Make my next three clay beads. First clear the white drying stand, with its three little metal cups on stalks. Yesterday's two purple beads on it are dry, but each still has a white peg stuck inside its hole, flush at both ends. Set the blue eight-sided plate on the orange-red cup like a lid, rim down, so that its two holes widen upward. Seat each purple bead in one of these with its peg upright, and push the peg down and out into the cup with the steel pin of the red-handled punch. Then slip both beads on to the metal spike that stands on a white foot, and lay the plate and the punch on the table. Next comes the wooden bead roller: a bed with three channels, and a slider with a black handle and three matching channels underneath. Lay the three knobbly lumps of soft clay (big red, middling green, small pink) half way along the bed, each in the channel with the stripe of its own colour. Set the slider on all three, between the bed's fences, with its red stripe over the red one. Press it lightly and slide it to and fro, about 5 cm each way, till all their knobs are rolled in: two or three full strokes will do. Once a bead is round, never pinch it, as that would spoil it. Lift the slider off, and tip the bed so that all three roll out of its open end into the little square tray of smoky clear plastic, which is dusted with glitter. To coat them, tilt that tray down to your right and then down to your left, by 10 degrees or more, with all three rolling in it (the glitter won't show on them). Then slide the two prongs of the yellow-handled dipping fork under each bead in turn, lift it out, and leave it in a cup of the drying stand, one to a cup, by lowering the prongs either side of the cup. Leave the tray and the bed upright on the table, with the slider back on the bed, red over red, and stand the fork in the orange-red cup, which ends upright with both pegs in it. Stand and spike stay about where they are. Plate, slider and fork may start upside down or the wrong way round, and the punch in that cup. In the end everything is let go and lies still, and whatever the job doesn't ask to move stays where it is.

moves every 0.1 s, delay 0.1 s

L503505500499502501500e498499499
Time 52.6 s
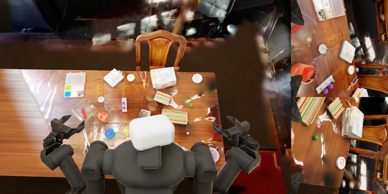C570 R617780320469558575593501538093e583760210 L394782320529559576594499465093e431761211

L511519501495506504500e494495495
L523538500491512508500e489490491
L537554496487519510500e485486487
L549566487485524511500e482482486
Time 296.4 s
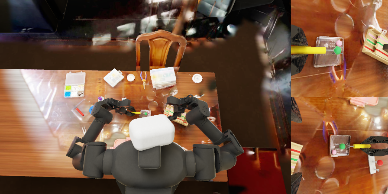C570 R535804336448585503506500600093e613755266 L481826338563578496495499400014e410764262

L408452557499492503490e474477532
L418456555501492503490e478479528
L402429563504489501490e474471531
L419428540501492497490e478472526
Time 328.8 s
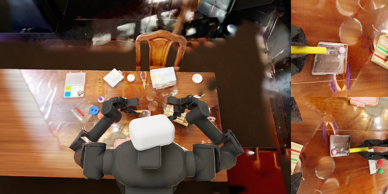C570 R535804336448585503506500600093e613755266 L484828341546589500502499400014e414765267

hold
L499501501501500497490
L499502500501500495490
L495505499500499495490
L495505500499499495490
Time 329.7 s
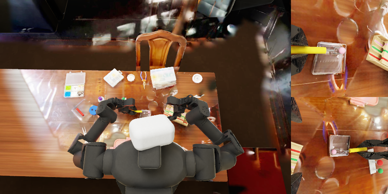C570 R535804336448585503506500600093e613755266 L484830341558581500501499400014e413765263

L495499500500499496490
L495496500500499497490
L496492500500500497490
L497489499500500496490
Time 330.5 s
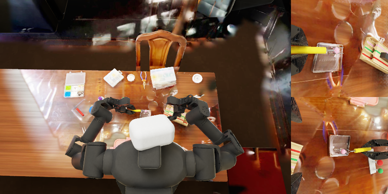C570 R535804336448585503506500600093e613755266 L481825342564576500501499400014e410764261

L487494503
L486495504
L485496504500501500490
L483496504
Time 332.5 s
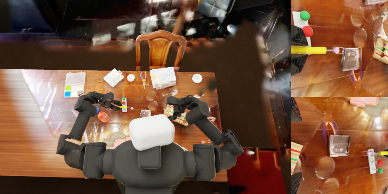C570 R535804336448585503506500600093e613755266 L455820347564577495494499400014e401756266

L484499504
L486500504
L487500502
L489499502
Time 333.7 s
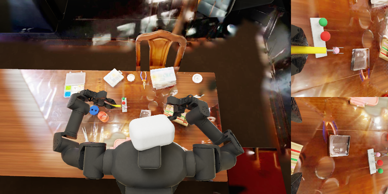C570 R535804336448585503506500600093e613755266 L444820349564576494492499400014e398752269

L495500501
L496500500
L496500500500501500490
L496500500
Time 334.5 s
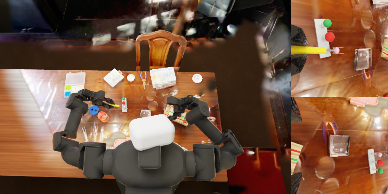C570 R535804336448585503506500600093e613755266 L442820350565576494491499400014e397752270

L494501500
L496501500
L497501500
L498500500
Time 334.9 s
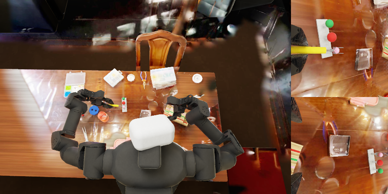C570 R535804336448585503506500600093e613755266 L440821350564576493491499400014e396751271

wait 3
L500502499
L500504499
L500505500
L500505500
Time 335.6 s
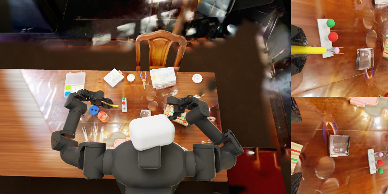C570 R535804336448585503506500600093e613755266 L440822350564577493491499400014e397751271

L501505500
L501505500
L501504500
L500503501
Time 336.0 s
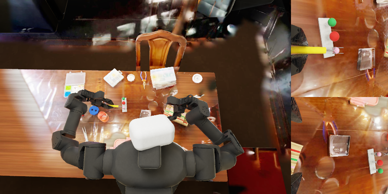C570 R535804336448585503506500600093e613755266 L440823350564576493491499400014e397751271

L500504501
L501504500
L501505500
L501504500
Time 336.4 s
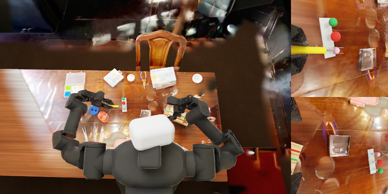C570 R535804336448585503506500600093e613755266 L440825350564577493491499400014e398752272

L501504500
L501503501
L501504500
L501503500
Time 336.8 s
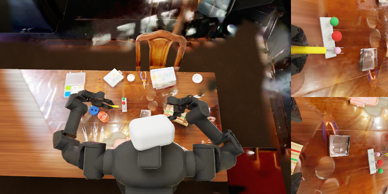C570 R535804336448585503506500600093e613755266 L440826350564577493491499400014e398752272

L501502500
hold
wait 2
L494502501e501499503
L481505502e501498508
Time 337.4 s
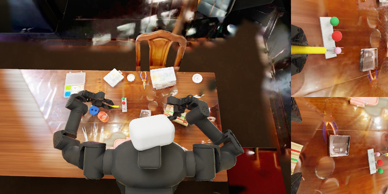C570 R535804336448585503506500600093e613755266 L440827350564576493490499400014e399752273

L470507502e501496512
L474506501e501496510
L488502501e501498505
L498500500
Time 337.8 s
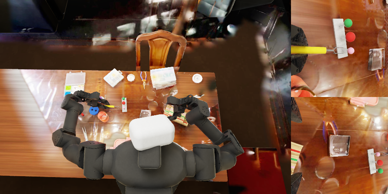C570 R535804336448585503506500600093e613755266 L430829351564577493491499400014e399751275

hold
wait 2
L500482500
L500465500
L498456501
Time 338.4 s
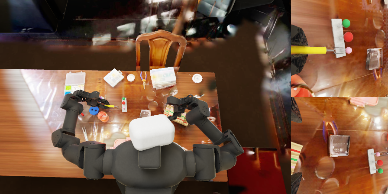C570 R535804336448585503506500600093e613755266 L431822351564576493491499400014e397749274

L498456500
L498474500
L498491500e493492499
L499501498e496495500
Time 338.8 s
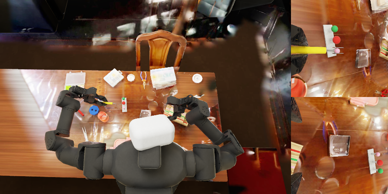C570 R535804336448585503506500600093e613755266 L431811351565576494491500400014e392745271

L498501499
hold
hold
L498501499500501502490e499499500
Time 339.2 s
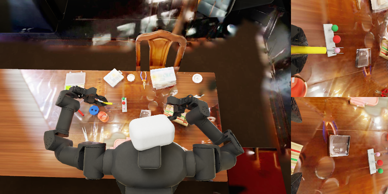C570 R535804336448585503506500600093e613755266 L431811351564576493491499400014e391744271

L495504496500502505490e497497499
L491507491499504509490e495494498
L486510487499507514490e493491497
L480512483499509518490e491489496
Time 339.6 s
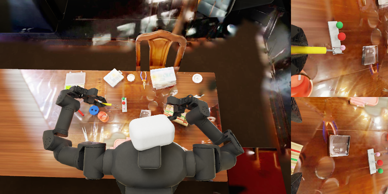C570 R535804336448585503506500600093e613755266 L427814348554584490485498401014e389742270

L475511481499510521490e489486495
L470510480500512524490e488483493
L467507480501513527490e487481493
L465502482503514528490e487479492
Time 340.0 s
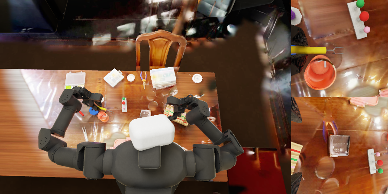C570 R535804336448585503506500600093e613755266 L414818342520597486472492404014e385736268

L465496484504516528490e487477492
L466490487505517528490e487475492
L471484490507517527490e487473491
L478478492509518525490e488471491
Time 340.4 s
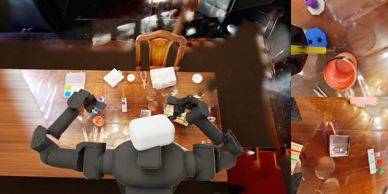C570 R535804336448585503506500600093e613755266 L399813339477597497456487411014e380726265

L486474493510519523490e489470491
L495470495510519520490e491470492
L505467495511519517490e492470492
L514465494512518514490e494470492
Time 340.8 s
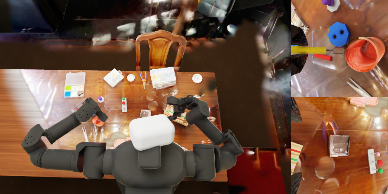C570 R535804336448585503506500600093e613755266 L395800339452584524438486423014e376714262

L522465492511518510490e495471492
L527465490510517507490e496472493
L530464490511515505490e498473493
L533466488509514502490e499475495
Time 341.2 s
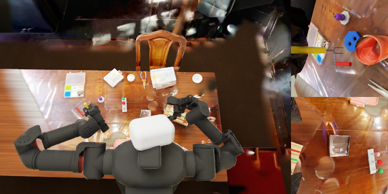C570 R535804336448585503506500600093e613755266 L405785337451572550422491438014e374703259

L533469487508513500490e500476495
L530470488508511500490e500479495
L527475488506508499490e501483497
L522480489504506498490e501486498
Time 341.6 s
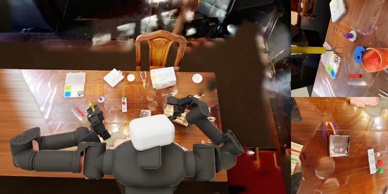C570 R535804336448585503506500600093e613755266 L418772333461565565413498450014e374695257

L517485492503505498490e501488497
L510491495501503499490e501493498
L504496498e500497499
L500499499
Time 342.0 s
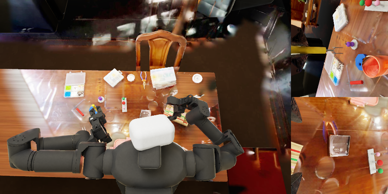C570 R535804336448585503506500600093e613755266 L422768331465564568411500454014e374692257

hold
hold
hold
hold
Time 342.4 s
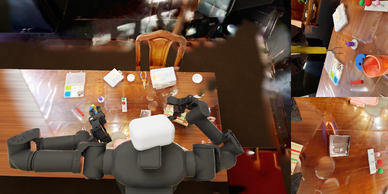C570 R535804336448585503506500600093e613755266 L422768331465564568411500454014e374693257

L501503501e500504502
L503511502500501500490e499512505
L503521504e499522507
L501530502e499528506
L499532499e500529502
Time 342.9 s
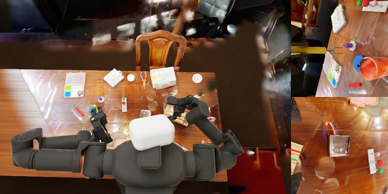C570 R535804336448585503506500600093e613755266 L423775332466564569411501455014e374698258

L497529496e501525498
L497520496e501517497
L498510497e501509499
L499503499
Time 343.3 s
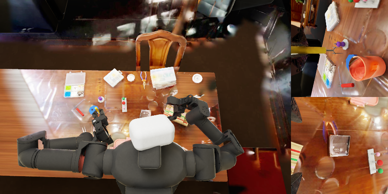C570 R535804336448585503506500600093e613755266 L422783331465564569411500455014e374705258

hold
hold
hold
L502501501e500506499
L508502501501500499490e501513498
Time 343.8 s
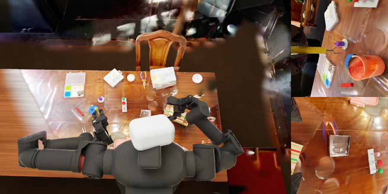C570 R535804336448585503506500600093e613755266 L422783331465564569411500455014e374707258

L514503500502501498490e502520495
L517504498503501497490e503524491
L514505495504499497490e505528484
L507504493504497498490e506530476
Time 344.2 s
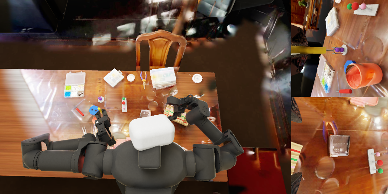C570 R535804336448585503506500600093e613755266 L429784330468561572410506456014e375715253

L498504490503494499490e508527469
L487502488503492501490e509522465
L478501485503490504490e510516463
L471501482502489506490e510509463
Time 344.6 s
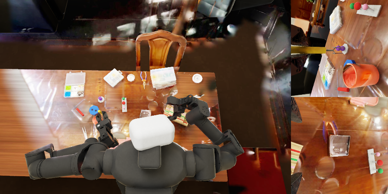C570 R535804336448585503506500600093e613755266 L426784327462558573414507450014e378723243

L470501482500491506490e509504466
L473500484500493506490e507499473
L482498490500495505490e505499484
L492500495499497502490e502500494
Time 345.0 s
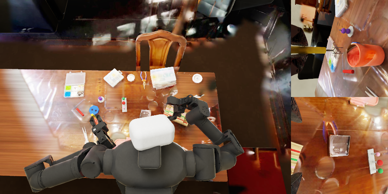C570 R535804336448585503506500600093e613755266 L415784320449553568420501440014e380725231

L497499499
hold
hold
hold
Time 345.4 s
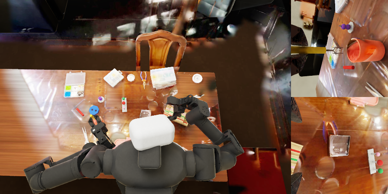C570 R535804336448585503506500600093e613755266 L414784320449553568421500439014e381725230

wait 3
L500506501
L500512501
L499516500
L499513500
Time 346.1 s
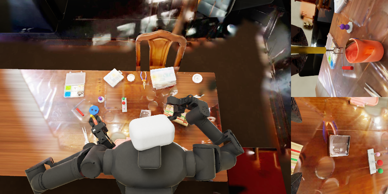C570 R535804336448585503506500600093e613755266 L414788321449553568421501439014e382727228

L499513500e510511487
L500514500e511512486
L499516499
L500516500
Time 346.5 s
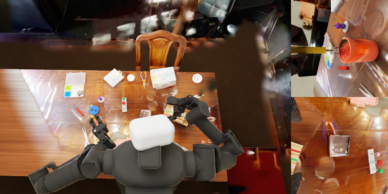C570 R535804336448585503506500600093e613755266 L414793321449553568421500439014e385731225

L500515499
L500514499
L500513500
L500511500
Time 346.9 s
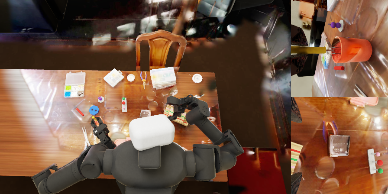C570 R535804336448585503506500600093e613755266 L414798320449553567421500439014e388734223

L501509500
L501509500
L501509500
L500508500
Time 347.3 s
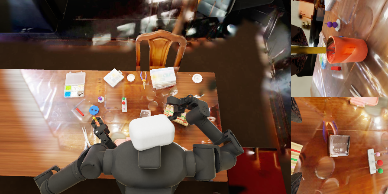C570 R535804336448585503506500600093e613755266 L414801321448553567421500439014e389736222

L500507500
L501506500
L501506500
L501506500
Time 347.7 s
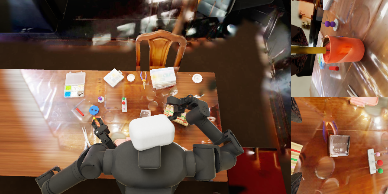C570 R535804336448585503506500600093e613755266 L414804320448553567421500439014e390738222

L501505500
L501504500
L501504500
L501505500
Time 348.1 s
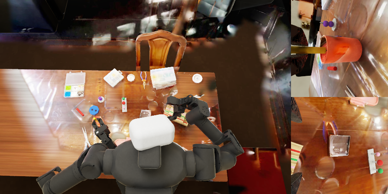C570 R535804336448585503506500600093e613755266 L414805320448553567421500439014e391739221

L501505500
L500505500
L501504501
L501505500
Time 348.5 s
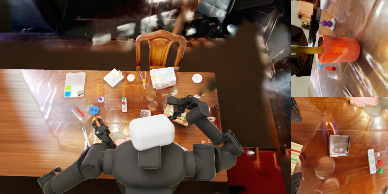C570 R535804336448585503506500600093e613755266 L414807320448553567421500439014e392739221

L501505500
L501504500
L501502501
hold
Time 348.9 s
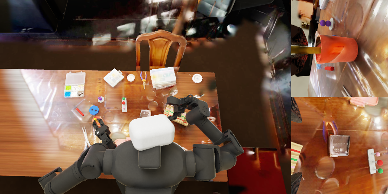C570 R535804336448585503506500600093e613755266 L414808320448553567421500439014e392740221

hold
hold
L501501500500500500532
L501501500500500500532
L500501500500500500528
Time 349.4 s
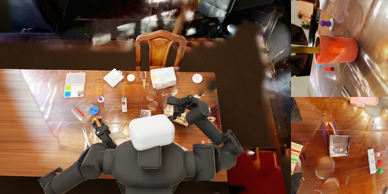C570 R535804336448585503506500600093e613755266 L414808321448553567421500439033e393740221

L500500500500500500512
hold
hold
hold
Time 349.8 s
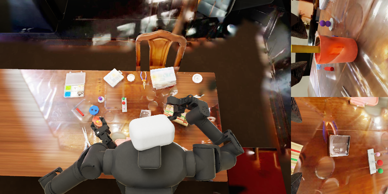C570 R535804336448585503506500600093e613755266 L414808321448553567421500439044e393740220

hold
L511490486
L522479473
L518488478
L507498491
hold
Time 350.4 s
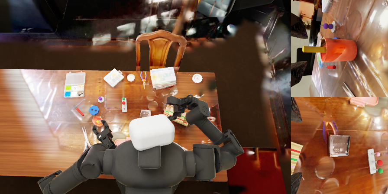C570 R535804336448585503506500600093e613755266 L419803314448553568421500439044e393738218

hold
hold
L500501500500500500540
L500501500500500500540
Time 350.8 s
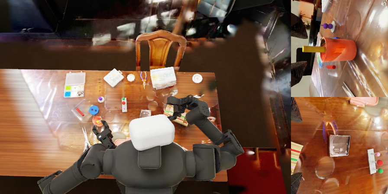C570 R535804336448585503506500600093e613755266 L419803314448553568421500439052e393738218

L500500500500500500539
L500500500500500500521
L500500500500500500509
hold
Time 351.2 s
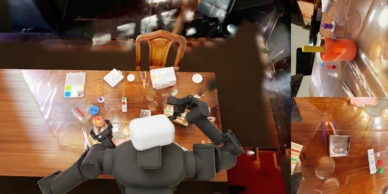C570 R535804336448585503506500600093e613755266 L419803314448553567421500439092e393738218

hold
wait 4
L499506502
L498511504
L497515504
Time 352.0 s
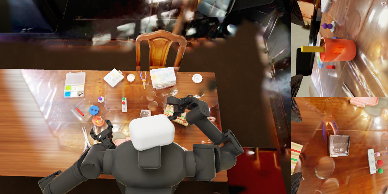C570 R535804336448585503506500600093e613755266 L419805314448553568421500439092e393739218

L497515504
L498510502
L498510503
L498512504
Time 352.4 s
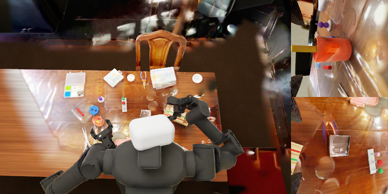C570 R535804336448585503506500600093e613755266 L418809316448553568421500439092e395741218

L497513504
L498512503
L498511503
L499507502
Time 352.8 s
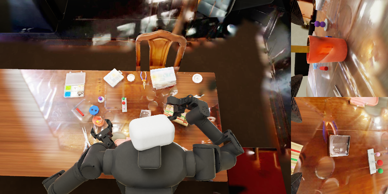C570 R535804336448585503506500600093e613755266 L417814317448553568421500439092e396743218

L498504503
L498504505
L496505506
L496504506
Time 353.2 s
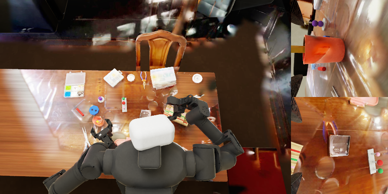C570 R535804336448585503506500600093e613755266 L416816319449553567421500439092e397744219

L496503505
L497503505
L497503504
L497503504
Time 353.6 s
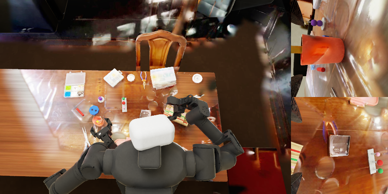C570 R535804336448585503506500600093e613755266 L415817320448553567421500439092e397745219

L497502504
L497502504
L497502503
L497502503
